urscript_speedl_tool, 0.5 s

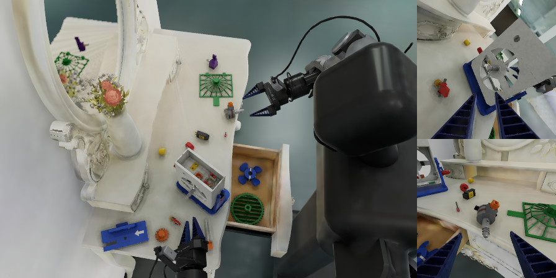R 154 1084 761, -93 21 -29, -30 -4 95, 79. L -56 1034 293, -10 14 99, 67 -73 17, 31. Camera 1124, 0 87 49, 100 0 0

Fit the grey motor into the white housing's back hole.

speedl(in_tool([-0.001, 0.003, 0.018, 0.01, 0.00, 0.03]), a=5) # right
rq_move(59) # right
speedl(in_tool([0.000, 0.000, 0.000, 0.00, 0.00, 0.00]), a=5) # left
rq_move(177) # left
